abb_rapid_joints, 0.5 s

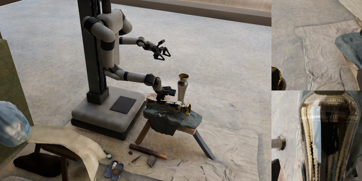R joints 18 -6 -4 -109 19 66 3, 502 -47 371, 48 39 -79, -2 -89 -46, 87. L joints 59 28 42 -148 32 20 -29, 375 296 519, 91 -25 -33, -25 -97 4, 89. Torso joints 302. Base. Camera 802 -1382 1372, -31 76 -56, 92 38 0
T_ROB_R: MoveAbsJ [17.9,-6.1,-3.8,-108.8,19.1,65.7,3.5], vmax, fine, tool0;
T_ROB_R: g_MoveTo 86.9;
T_ROB_L: MoveAbsJ [59.0,27.8,42.0,-147.6,32.2,19.6,-29.0], vmax, fine, tool0;
T_ROB_L: g_MoveTo 88.8;
Set_torso [301.7];
Set_base [0.0,0.0,0.0];

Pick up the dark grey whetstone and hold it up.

T_ROB_R: MoveAbsJ [12.5,6.4,-0.6,-110.2,17.9,69.2,-10.4], vmax, fine, tool0;
T_ROB_R: g_MoveTo 87.7;
T_ROB_L: MoveAbsJ [55.5,31.1,36.2,-144.2,25.4,15.3,-33.9], vmax, fine, tool0;
T_ROB_L: g_MoveTo 90.0;
